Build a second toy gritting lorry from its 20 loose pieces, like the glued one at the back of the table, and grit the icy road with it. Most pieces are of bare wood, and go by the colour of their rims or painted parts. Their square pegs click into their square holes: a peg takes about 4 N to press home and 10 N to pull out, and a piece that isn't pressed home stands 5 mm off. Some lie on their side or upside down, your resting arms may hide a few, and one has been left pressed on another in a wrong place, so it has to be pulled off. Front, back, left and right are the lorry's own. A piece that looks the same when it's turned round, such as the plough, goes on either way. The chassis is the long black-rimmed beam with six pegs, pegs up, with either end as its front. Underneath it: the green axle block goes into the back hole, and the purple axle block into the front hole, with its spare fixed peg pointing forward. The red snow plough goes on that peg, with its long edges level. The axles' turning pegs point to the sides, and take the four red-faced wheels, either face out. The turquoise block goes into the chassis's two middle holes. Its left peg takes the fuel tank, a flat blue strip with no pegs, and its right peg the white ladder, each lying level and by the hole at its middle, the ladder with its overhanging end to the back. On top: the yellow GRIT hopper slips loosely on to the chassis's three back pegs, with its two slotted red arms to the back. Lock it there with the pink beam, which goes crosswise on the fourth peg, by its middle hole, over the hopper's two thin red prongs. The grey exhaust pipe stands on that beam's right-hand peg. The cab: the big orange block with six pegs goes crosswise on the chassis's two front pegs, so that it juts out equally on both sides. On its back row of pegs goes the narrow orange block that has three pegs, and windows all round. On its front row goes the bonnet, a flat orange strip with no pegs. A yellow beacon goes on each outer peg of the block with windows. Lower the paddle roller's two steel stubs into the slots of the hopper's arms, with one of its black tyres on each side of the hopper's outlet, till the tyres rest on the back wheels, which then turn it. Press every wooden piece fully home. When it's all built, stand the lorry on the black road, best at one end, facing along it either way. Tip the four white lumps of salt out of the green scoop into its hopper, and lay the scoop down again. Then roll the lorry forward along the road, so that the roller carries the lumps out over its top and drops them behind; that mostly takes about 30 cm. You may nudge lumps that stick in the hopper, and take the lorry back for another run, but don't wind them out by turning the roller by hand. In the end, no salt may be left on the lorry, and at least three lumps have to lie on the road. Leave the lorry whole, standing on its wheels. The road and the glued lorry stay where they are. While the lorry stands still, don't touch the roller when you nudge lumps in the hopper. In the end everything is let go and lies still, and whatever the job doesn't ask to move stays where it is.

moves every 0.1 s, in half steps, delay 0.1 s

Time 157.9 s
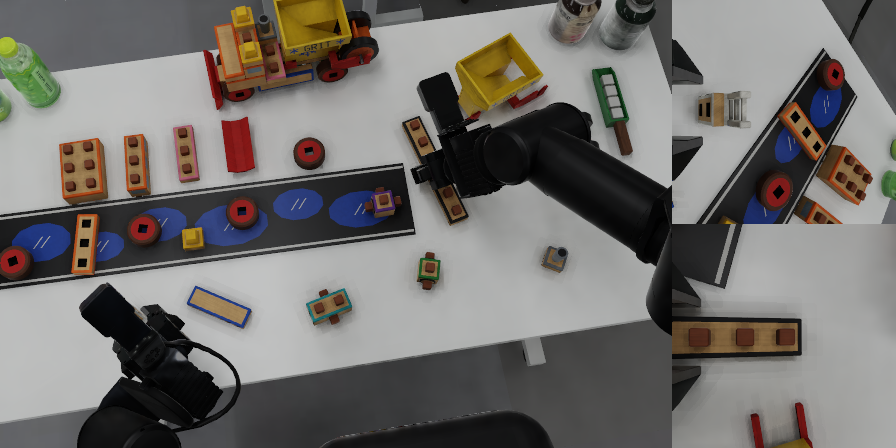C572 R538775367486594531592501538034e588675296 L427756299452577543567500574041e437710192

R500500500502500500466
R500500500502500500470
R504500501500500500469
R504500501500500500469
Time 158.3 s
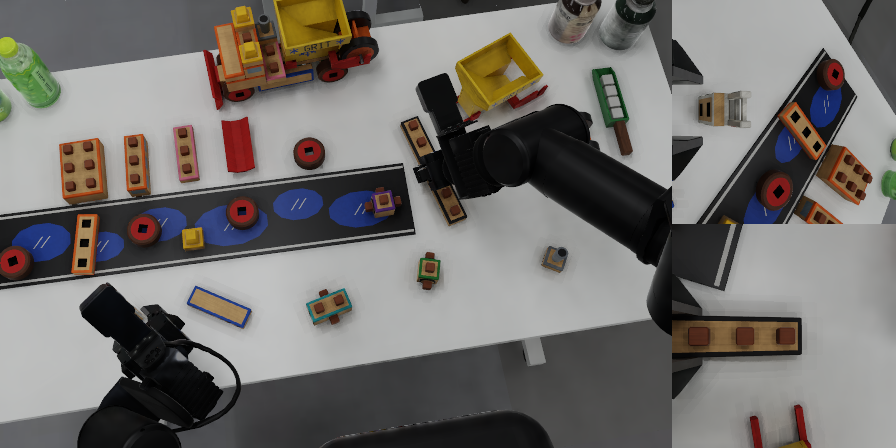C572 R537775367486594532592501539031e588675295 L427756299452577543567500574041e437710192

hold
hold
hold
hold
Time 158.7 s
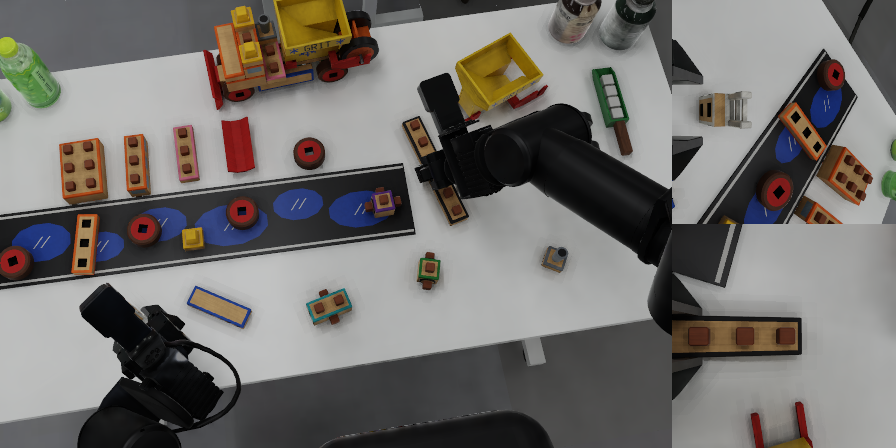C572 R538775367486594532592501539031e590674296 L427756299452577543567500574041e437710191

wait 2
R490474488500490500490 L513500494498506500500
R482448477500480500490 L528502490498510500500
R476432476500478500490 L534502487498512500500
R484454487502486500490 L524502492498508498500
R479460480502480500490 L526502492498510500500
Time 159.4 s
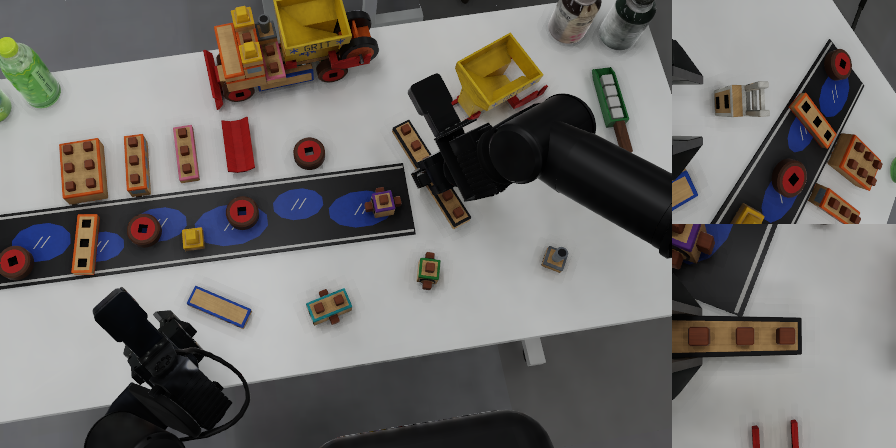C572 R534765362482594530587501550031e594670296 L433756297456578545571500570041e437710190

R473454465500472500490 L536502488498514500500
R474460473500476500490 L532502489498514500500
R474476471502474500490 L534502487498514500500
R469486456500466500490 L543502485496516499500e510498486
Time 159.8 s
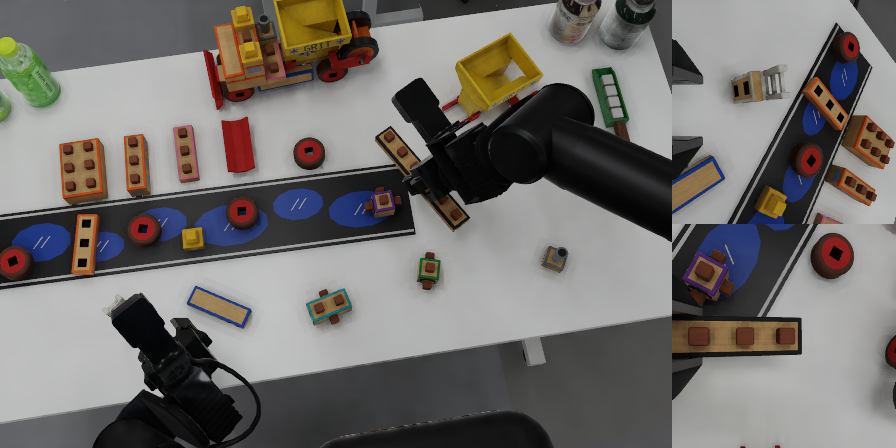C572 R529759356477594526576500565031e597666297 L439756295460578547577501564041e436709188

R462490447500462500490 L554504480496520497500e513498484
R461490451500462500490 L554502482496518497500
R464494449500462500490 L552502480496518497500
R463492451500462498490e495496503 L552502482496520497500
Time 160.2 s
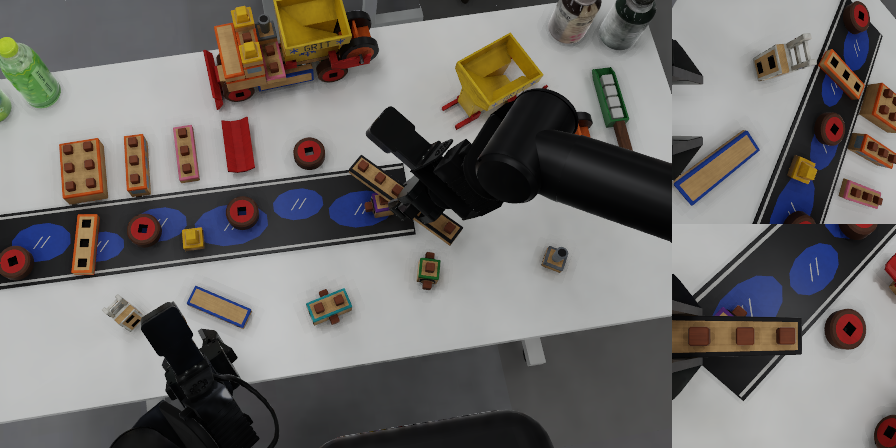C572 R522758345471594519556500583031e598664297 L449757291467580550585501553041e437708185

R460492447500460498490 L552504480496520499500
R456490446500460502490 L552502480496520499500
R458492447500460500490 L554502480496520497500
R459492451500462500490 L552502482498518498500e510500491
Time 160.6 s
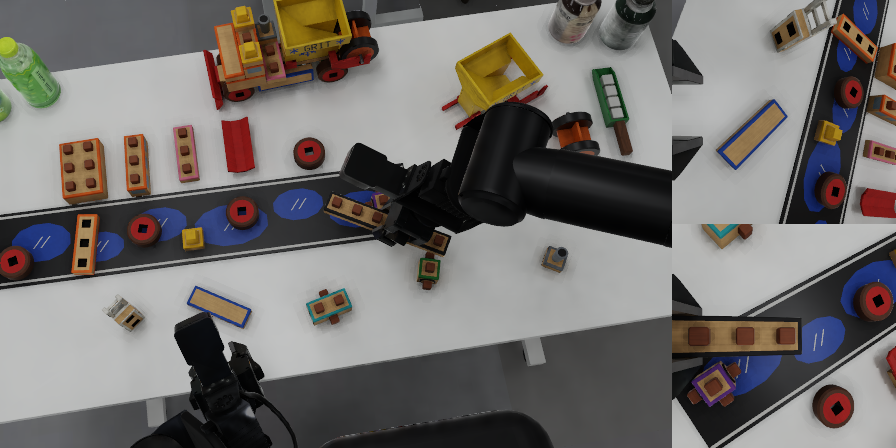C572 R515757335467594510530500595031e596663298 L459757287475582552591502541041e437708184

R458492448500462500490 L554504482496518499500e513502492
R462494449500462500490 L556504481496518497500
R460492449500460500490 L554500482498520498500
R462492449500460500490 L552500482496520497500
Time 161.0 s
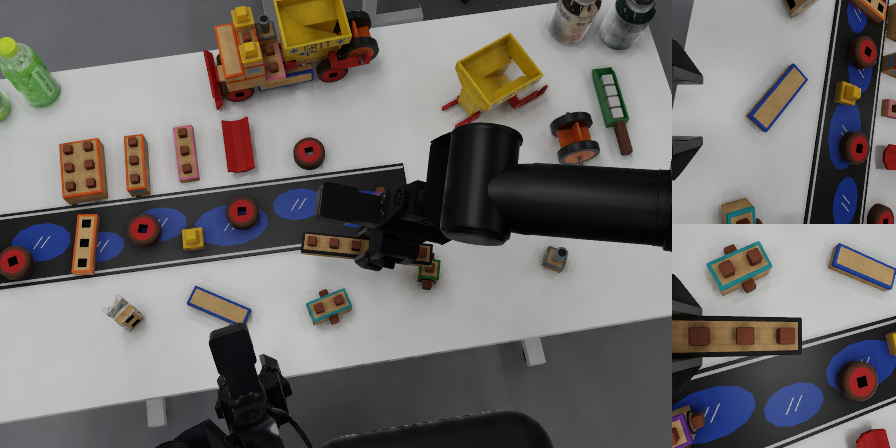C572 R508756326465594502507500600031e593660300 L469758284482583552595502530041e438708183

R462494449502462500490 L552502482496520497500
R464498449502462498490 L551500486498518500500
R462504447500460498490 L551500484498520500500
R463510451500462500490e467504505 L551500484496518497500
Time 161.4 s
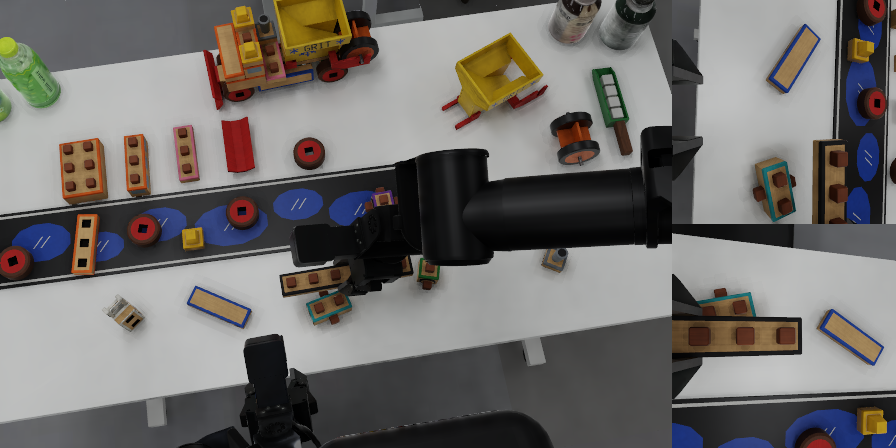C572 R499755314467594492475500597031e587658302 L480758279491585552599501515041e438708184

R479510470500478500490e482508501 L532500491498512498500e512504502
R487522478498488500490 L527500494500510500500
R490530484500490500490 L530500491498510500500
R492532485498492498490 L534500489498512498500
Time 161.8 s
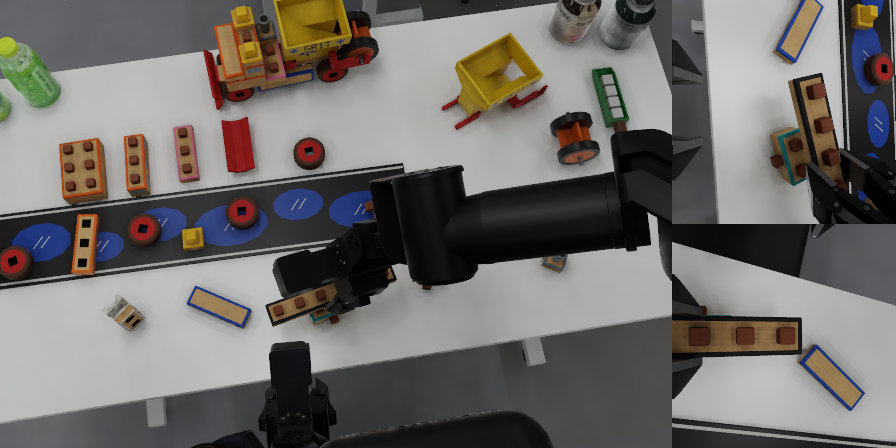C572 R495759309467594488463499593031e583659303 L487759277496586551600501507041e439709185

R498520489 L519500495500508498500
R499510496 L515500496500506500500
R500506498 L515500496500506500500
R498504498 L519500497498506500500
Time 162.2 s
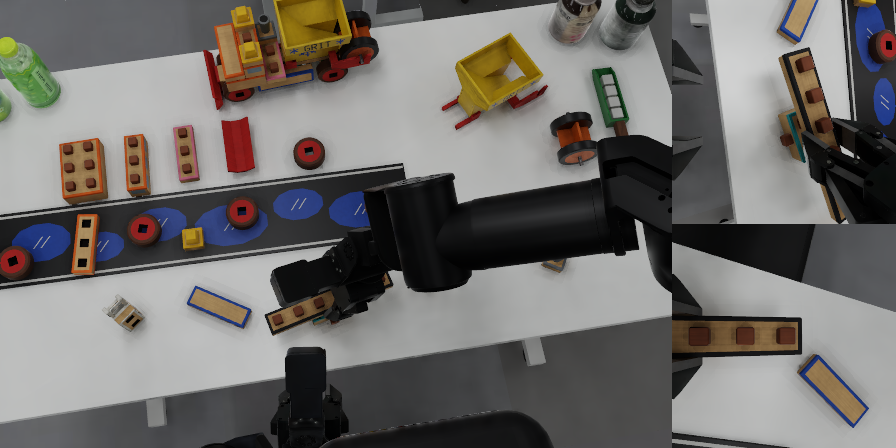C572 R495761308468594487462500592031e581661302 L491758275499586551600500502041e440709186

R498504498 L517500497498506500500
R498504500 L515500496500506500500
R500504500 L515502496
R498504500 L513502496500504500500
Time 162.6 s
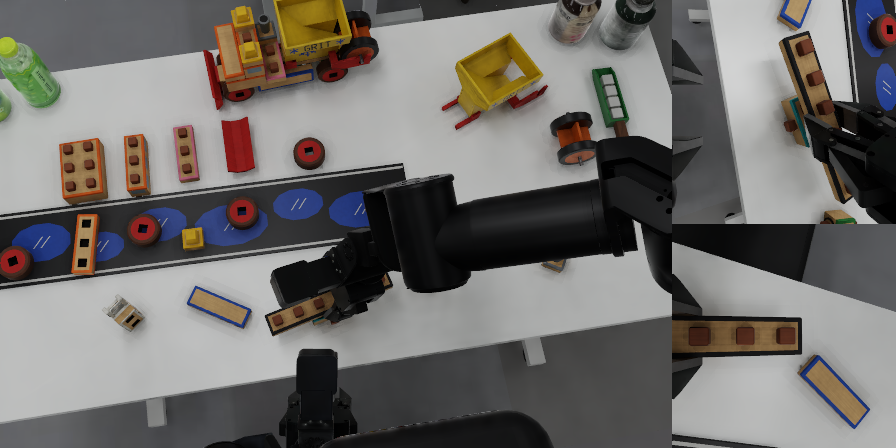C572 R495762308468594487462500592031e581661302 L494758274501586550600500498041e440710187

L506502499
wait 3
R501504496
R503506496
R502506498
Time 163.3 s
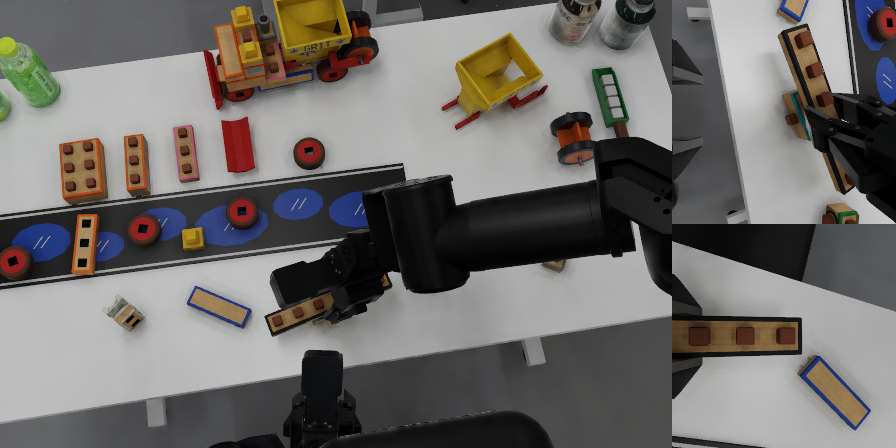C572 R495763308469594486461500592031e581662302 L495759274501587550600500497041e441710187

R500504500
R500504502
R500504500
R500504500
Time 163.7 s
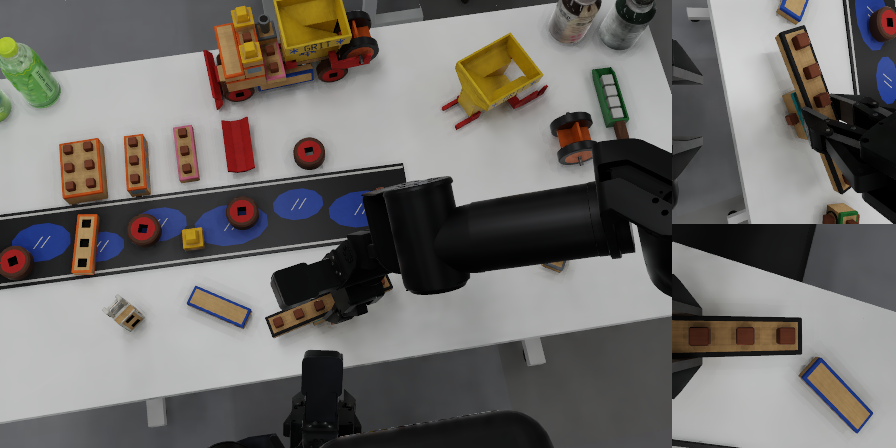C572 R495763308469594486461500592031e581662302 L495759274501587550600500497041e441710187

R500504500
R500506500
R500506500
R500506500
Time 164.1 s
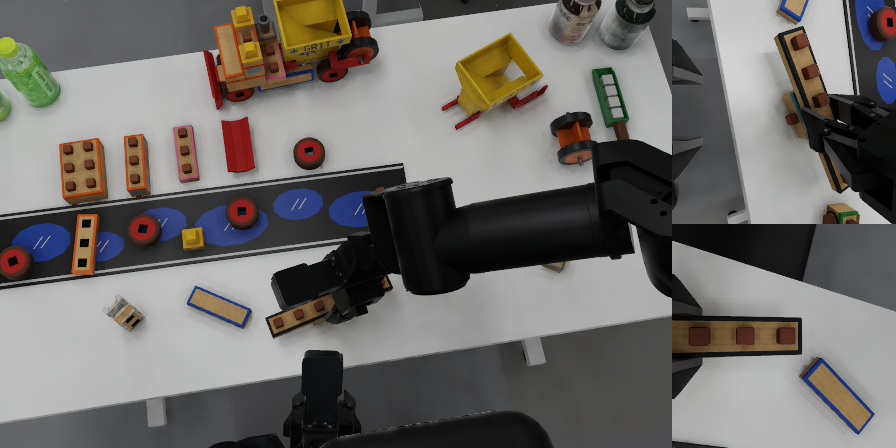C572 R495764308468594486461500592031e580662302 L495759274501587550600500497041e441710187

R500508500
R500508498
R503508496
R503510494
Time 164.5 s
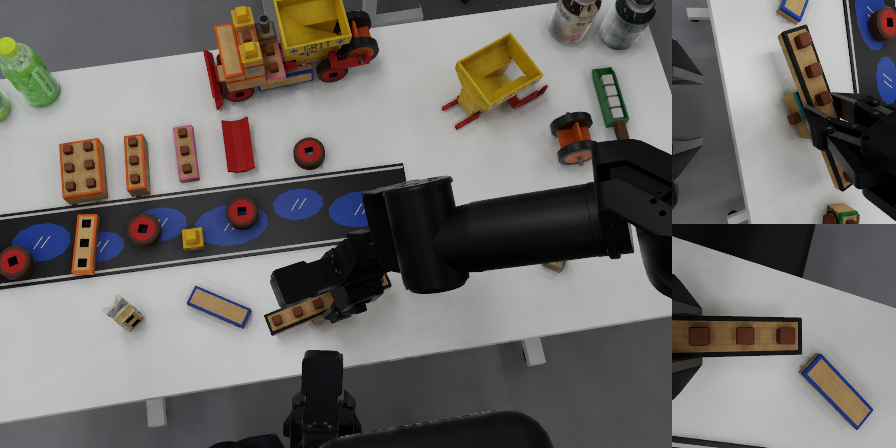C572 R495764309468594487462500592031e580662302 L495759274501587550600500497041e441710187

R503510494
R503510492
R504510490
R504510490
R506510491
R506510491
R504510490
R504510490
R504510490
R504510490
R506510491
R508510491
R505512493
R503512492
R504512490
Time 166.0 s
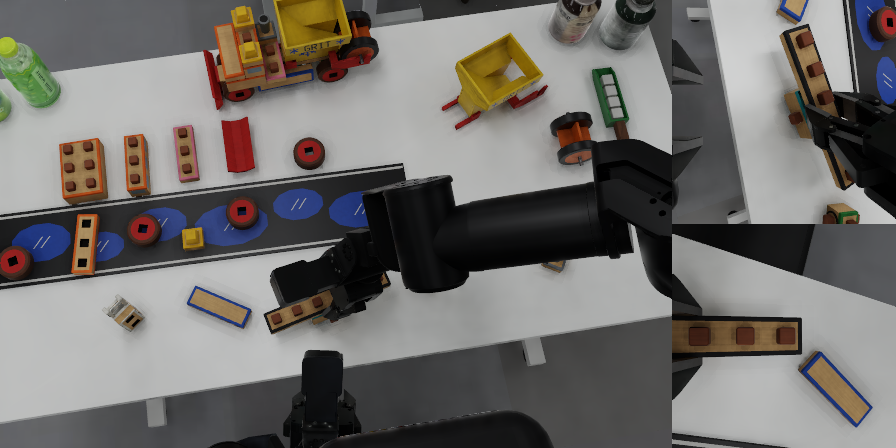C572 R494764310468594488462499592031e580663302 L495759274501587550600500497041e441710187

R504514487
R507514485
R507514485
R507514485
R506514487
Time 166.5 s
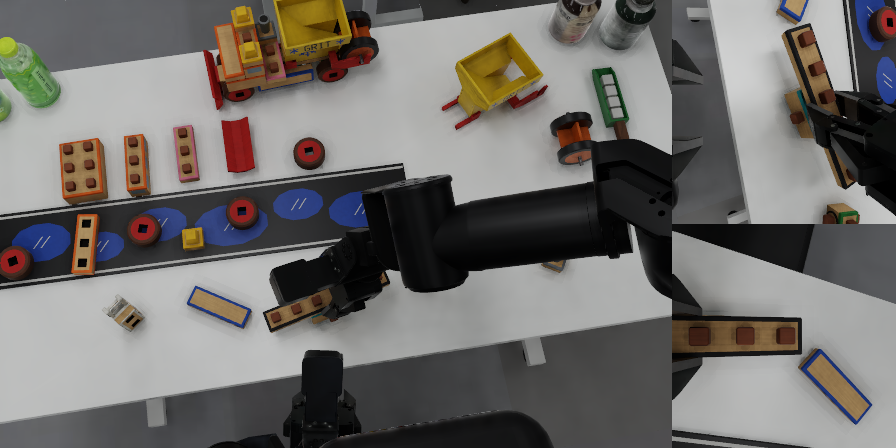C572 R494764310467594488462498592031e580663302 L495759274501587550600500497041e441710187

R506514487
R506514487
R507514485
R507514485
R507514485
R507514485
R507514485
R507514485
R507514485
R509514483
R509514483
R507514483
R507514483
R504506490
R500498498
R500494498
R500488500
R499492504
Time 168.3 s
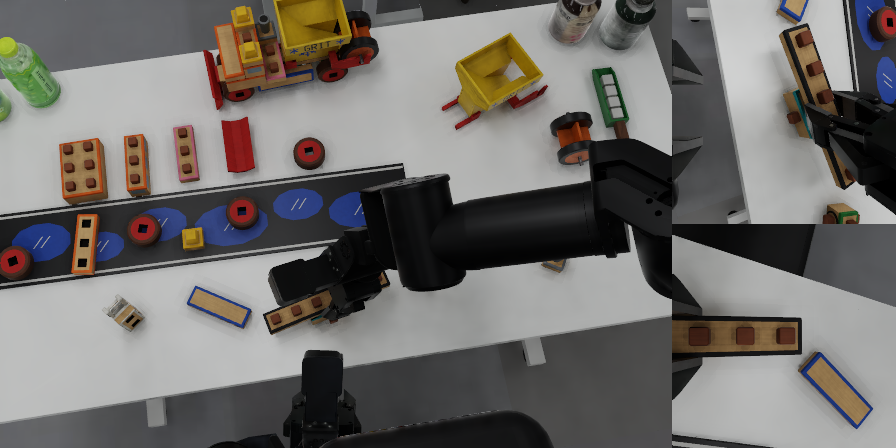C572 R494764309469594486461501592031e579662302 L495759274501587550600500497041e441710187

R497500504
R499500504
hold
hold
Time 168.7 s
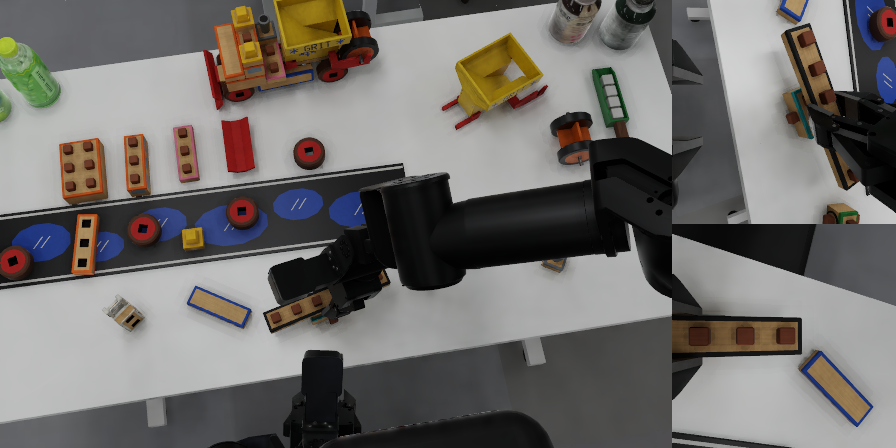C572 R494763309469594487461500592031e579662302 L495759274501587550600500497041e441710187

hold
R500498498
R501498496
R503498494
R503498494
hold
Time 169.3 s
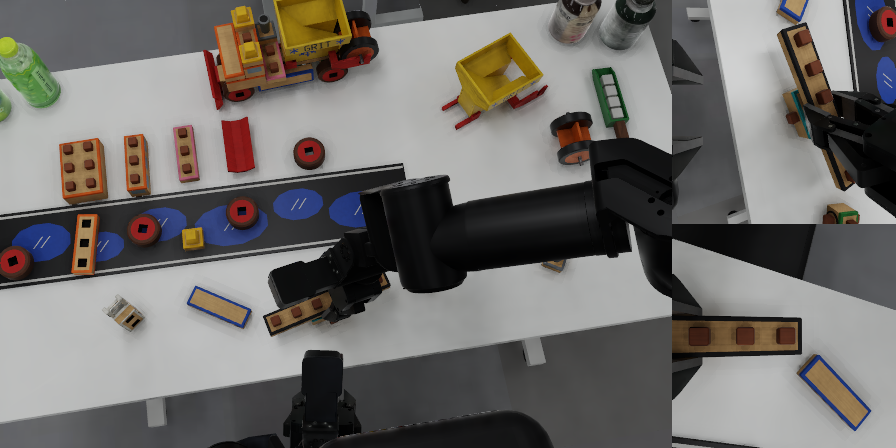C572 R494763308469594486461500592031e580662302 L495759274501587550600500497041e441710187

hold
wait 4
R502502500502502500490
R502504502
R502506498
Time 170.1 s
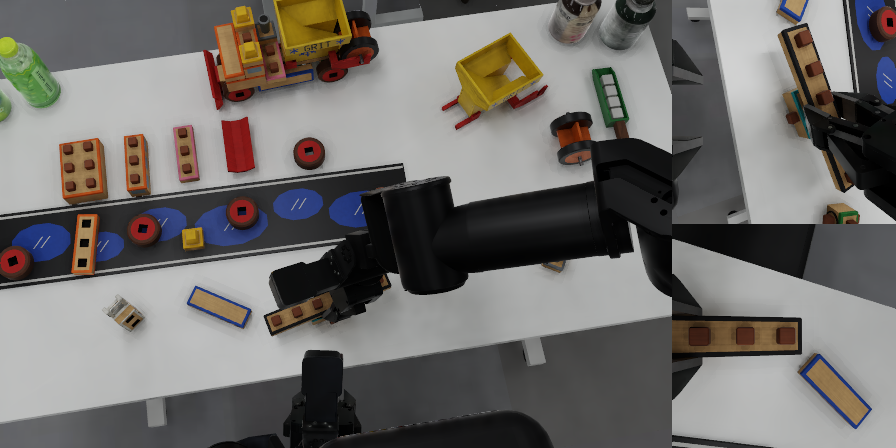C572 R495763308468594488462499593031e580662302 L495759274501587550600500497041e441710187

R500506500
R500506500
R500506500
R500506498
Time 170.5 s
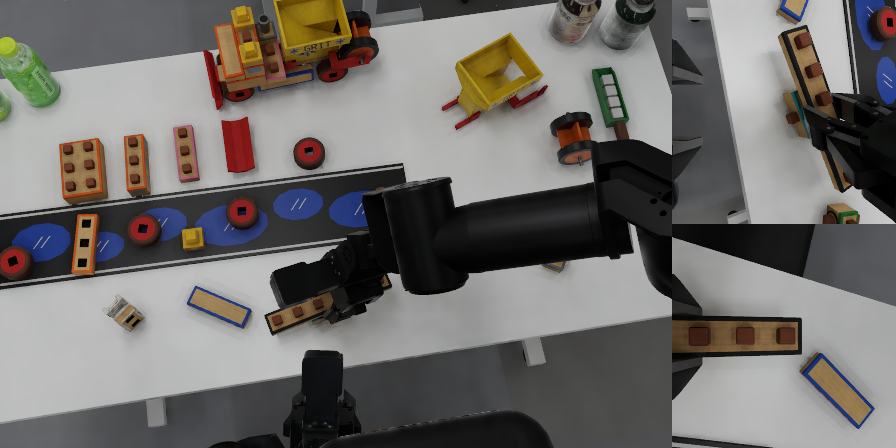C572 R495764309468594488462499593031e580663302 L495759274501587550600500497041e441710187

R500506498
R501508496
R501510496
R500508498
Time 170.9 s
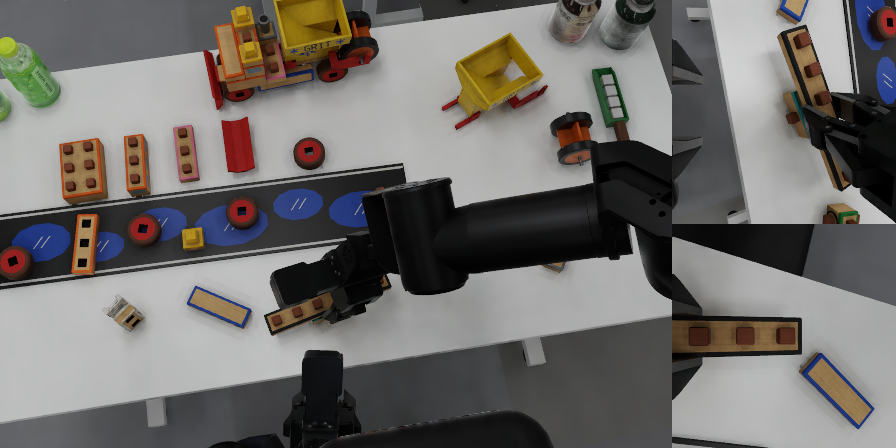C572 R495765308468594488462500593031e580663302 L495759274501587550600500497041e441710187

R500504498
R500504498
R500504498
hold
hold
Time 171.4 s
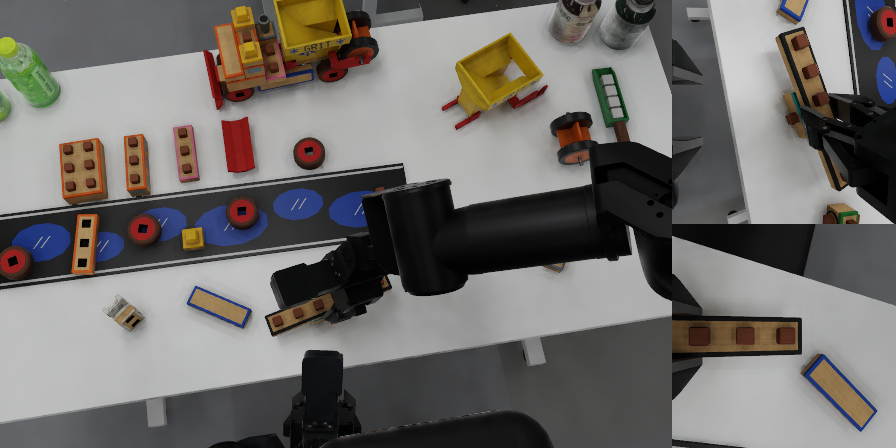C572 R495765308468594488462500593031e580663302 L495759274501587550600500497041e441710187

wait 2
R500506500
R500510500
R502514498
R507518495
